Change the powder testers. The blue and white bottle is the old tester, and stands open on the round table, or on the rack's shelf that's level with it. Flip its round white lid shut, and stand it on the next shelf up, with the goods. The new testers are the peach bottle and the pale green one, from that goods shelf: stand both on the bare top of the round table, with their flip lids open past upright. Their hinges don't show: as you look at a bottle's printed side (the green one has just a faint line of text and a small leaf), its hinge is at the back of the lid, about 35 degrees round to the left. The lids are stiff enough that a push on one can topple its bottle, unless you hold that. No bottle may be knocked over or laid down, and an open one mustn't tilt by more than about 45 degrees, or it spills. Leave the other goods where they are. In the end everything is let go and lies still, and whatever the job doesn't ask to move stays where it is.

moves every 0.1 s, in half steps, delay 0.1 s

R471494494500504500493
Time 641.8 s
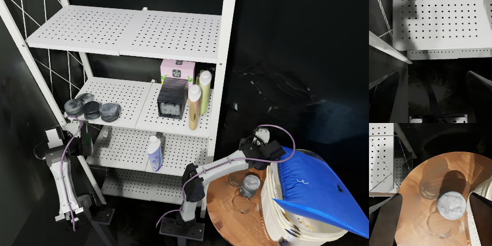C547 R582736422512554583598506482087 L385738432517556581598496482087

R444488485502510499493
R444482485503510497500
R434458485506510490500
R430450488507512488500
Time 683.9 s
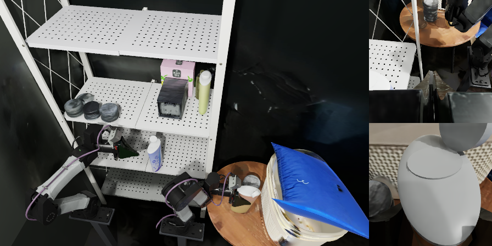C547 R582774383599498483483499401047 L451733418600509496496499400000

R502514499
R501514498
R499516496
R499520496
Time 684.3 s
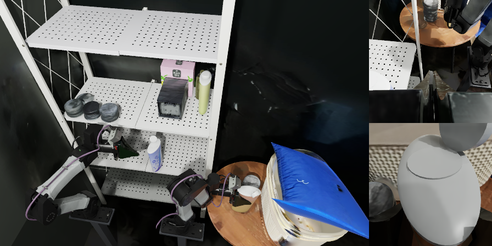C547 R583775383598496483483501401047 L451733418600509496496499400000

R498520494
R496518495
R496512495
R496512495
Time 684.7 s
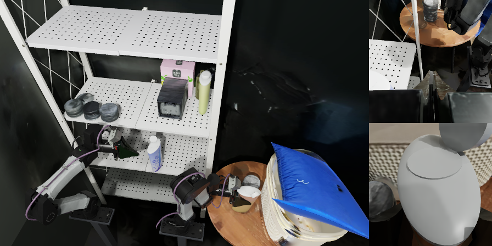C547 R583775383598495483483502401047 L451733418600509496496499400000

R496514495
R496516495
R499514496
R499510496
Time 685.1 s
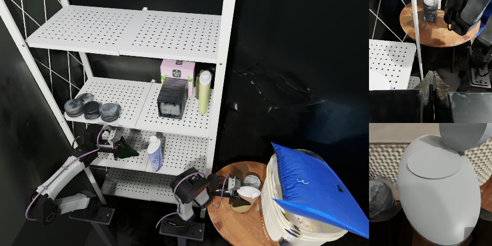C547 R583776383598495483483502401047 L451733418600509496496499400000

R499510498
R499510498
R499510498
R499510498
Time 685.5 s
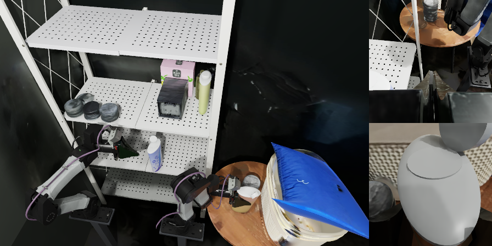C547 R583776383598495483483503401047 L451733418600509496496499400000

R499510498
R499510498
R499510498
R498510499
R498508499
R498508499497500505525 L483498505499488502500
R498508499497500505525 L465496510497478503500
R470500504497500503523 L444494514497468505500
R443492510 L429490514495462505500
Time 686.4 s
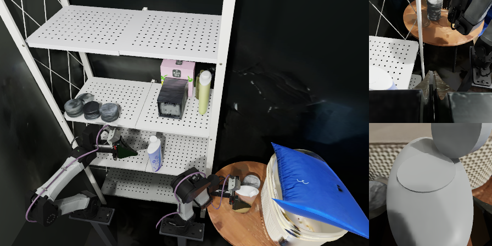C547 R582776383598495483483503401070 L448733419600510502502499400000

R444488507 L446496509495470505500
R440476502497506503500 L454496505495474505500
R436474495493512506500 L454492505495474505500
R422470497490510507500 L444486509497470505500
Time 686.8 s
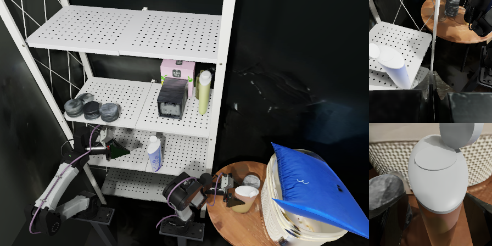C547 R574772387599493487488507401071 L439733421597512519519496402000

R424470494486506510500 L441478506501468504500
R427476491479504512500 L444476501502470506500
R430474495477500513500 L446480501502470506500
R433482506472486512509 L437480503500466506500
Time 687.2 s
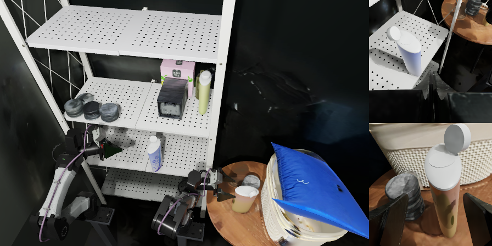C547 R561763390599492492493513401071 L429731424591515539540496408000

R434482516474474511509 L427484506498460507500
R436480522475466509506 L421482506498458507500
R437482528475462507500 L426480496498462507500
R438488532474460505500 L431480492498466507500
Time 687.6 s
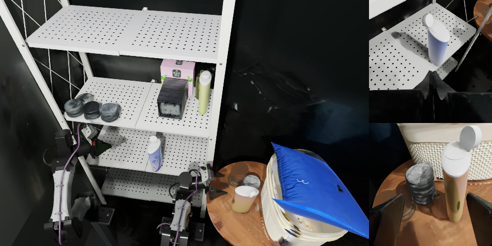C547 R550757395599494513514512402080 L414730430575520564565496424000

R438490532474458503500 L437482491497468505500
R438484530480458502500 L439486496495468504500
R437478528484456502500 L438490501494468502500
R437480526486456502500 L438488503494468502500
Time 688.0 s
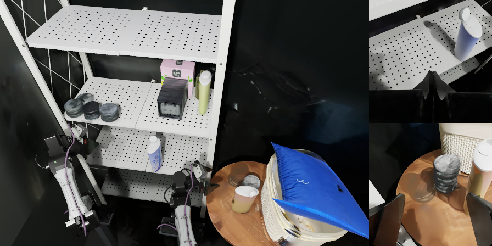C547 R539755404591497541541507409080 L400729431555524580583499444000

R439482525488458501500 L439484505496468501500
R436492524487456499500 L438482507497466503500
R434496525487456499500 L434480508497462505500
R430498524492454500500 L454484507499474504500
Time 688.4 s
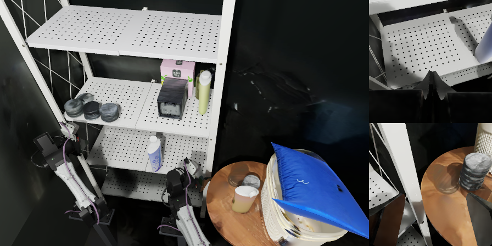C547 R529754410580500561561504421080 L389728433538527588592499460000

R428500526494454500500 L476486503499486502500
R426502527494452500500 L490484503
R425502527494450500500 L494482502
R421502530494448500500 L498482501
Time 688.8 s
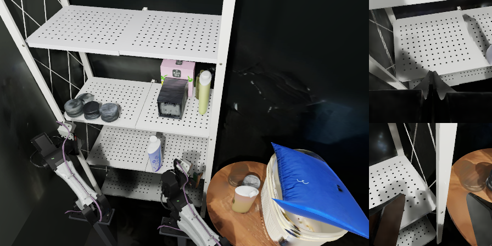C547 R517755416561502579579502439080 L385728433531529591595500468000

R420500533494448502500 L500484500
R416500534494446502500 L502488499
R410502535494444500500 L502494499
R403506533496446501500
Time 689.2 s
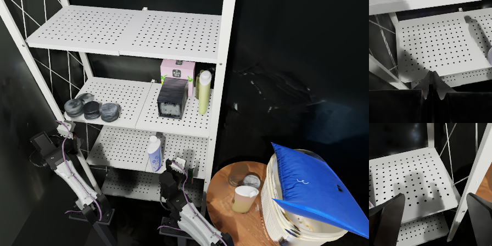C547 R506757422540504592592502460080 L385726433530529591595501469000

R397508533499452502500
R402506529501458504500
R407514524503470503500 L504500499
R409516517507482504500 L504500499
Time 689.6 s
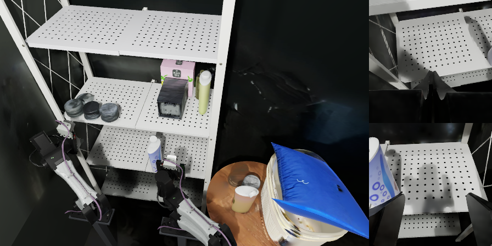C547 R490761428516509598599498484080 L384726433529529591595501469000

R409518515510488507500
R441504510511498509500
R453498509514512513500
R450498506517518516500
